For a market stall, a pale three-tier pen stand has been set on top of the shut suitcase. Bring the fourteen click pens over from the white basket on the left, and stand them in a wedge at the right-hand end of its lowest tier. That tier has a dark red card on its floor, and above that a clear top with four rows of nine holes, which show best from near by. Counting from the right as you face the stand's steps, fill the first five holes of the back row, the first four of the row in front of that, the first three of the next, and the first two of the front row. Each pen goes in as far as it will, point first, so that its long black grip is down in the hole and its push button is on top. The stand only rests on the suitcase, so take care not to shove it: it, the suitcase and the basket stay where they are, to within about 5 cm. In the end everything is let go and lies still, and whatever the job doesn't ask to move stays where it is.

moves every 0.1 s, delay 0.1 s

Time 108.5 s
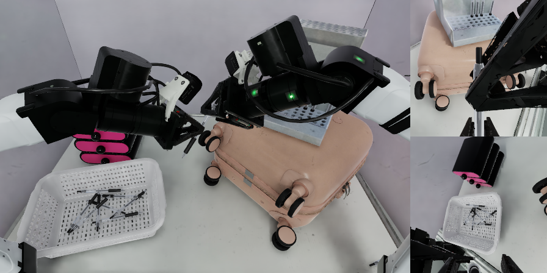C541 R506576352432558545573560533040 L502581348579546540551486415008

R503497499 L499502501
R503497499 L499502501
R503497499 L499502500
R503497499 L499502500
R503497499 L499502500
R503498500 L499502500
R503498500
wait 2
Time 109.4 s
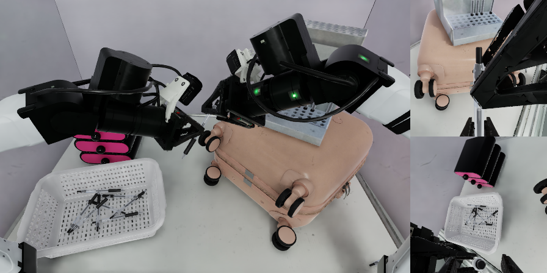C541 R506575351432558545573560533040 L502582348579547540551486415008

R500503501
R500503501
R500503501
R500503502500500499460
R501503503500500499460
R500503503500500499476
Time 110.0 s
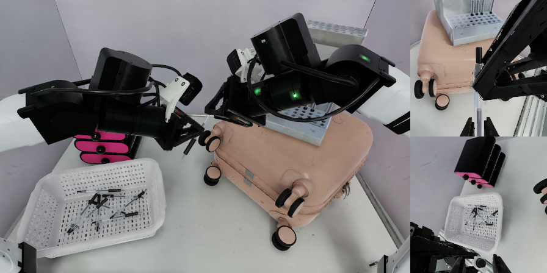C541 R506575351432557545573560533017 L502582348579547540551486415008

R500503503500500499491
R500503503501500499491
R500503503501500499491
R500503503 L497498499500500500516
R500503503 L495496498500500500516
R505498503 L489494495500500500514
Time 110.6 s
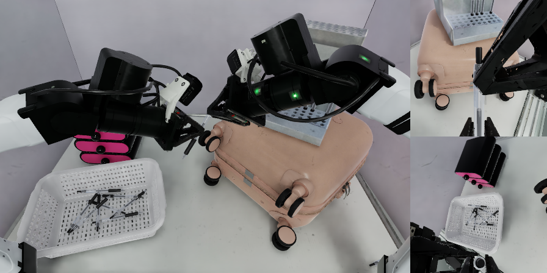C541 R506575351432558545573560533009 L502582348579547540551486415022

R510491504 L483493492
R530480510506503496492 L470502492500498504500
R550469517511506493492 L461514493500496508500
R572459523518511488492 L447536498499493515500
R588454524524514483492 L438552503499491520500
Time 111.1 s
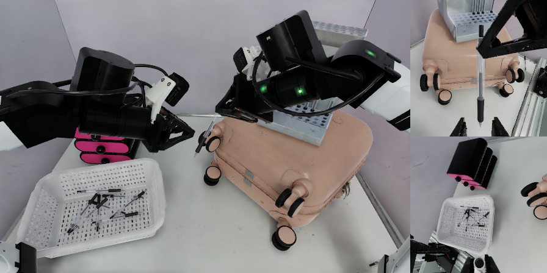C541 R513574355437560549577554533009 L495582345578547541552487416022

R597458524526516478492 L428565506497489524500
R599466524525517474492 L423568506496489525500
R595479526521517471492 L421569505494490524500
R590488526518517470492 L421569504493491524500
R578497528513514473492 L422569502491492522500
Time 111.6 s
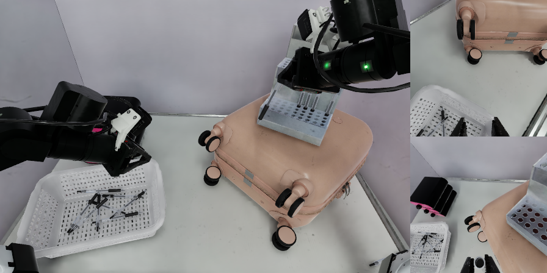C541 R550560366467554578594522526009 L464607349555568549568498426022

R569503529509511476492 L425569500489494520500
R553505532506506483492 L430565497487497517500
R539503535504503489492 L437561495486499514500
R521501532504499495492 L448552493486502510500
R507499529503496499492 L457547492487503507500
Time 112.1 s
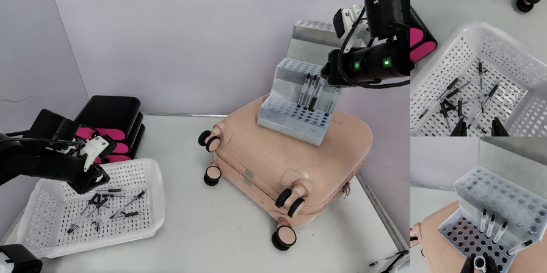C541 R573563376490554583599499513009 L437629353533582547578505437022

R496502525502494500492 L468537491489505504500
R492504522501495501492 L475532491490506502500
R491503517501496501492 L485524492491506501500
R492501512501497502492 L492518493493506500500
R493500509501497502492 L499511494495506499500
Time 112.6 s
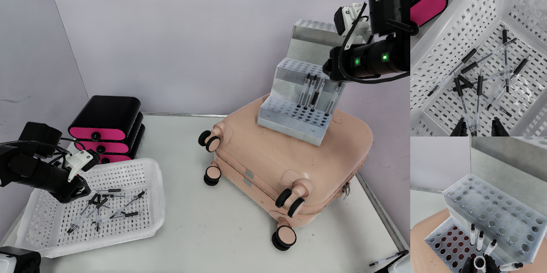C541 R575564382489553584599497515009 L422643352526589538580503440022

R494500508 L503507494496505499500
R495501507 L504504495497504498500
R495501507 L504504495497503498500
R496501506 L504504495497503498500
R497501505 L504504495497503498500
